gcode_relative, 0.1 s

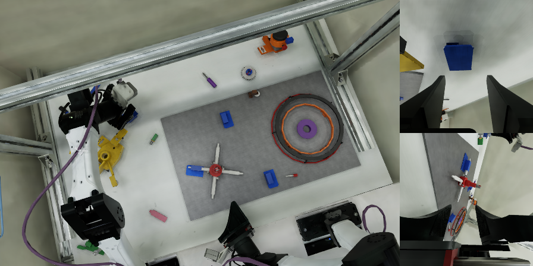R 132 -12 84, 88 27 -40, 37 16 91, 63. L 546 242 62, 33 -58 -75, 89 46 4, 59. Camera 233 70 956, 18 -5 -98, -28 -96 0

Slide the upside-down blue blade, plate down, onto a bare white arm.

T1 G91 G1 X0.0 Y0.0 Z0.0 A0.0 B0.0 C0.0 S63.6
T2 G91 G1 X0.4 Y-1.4 Z-2.3 A0.0 B0.0 C0.0 S57.6
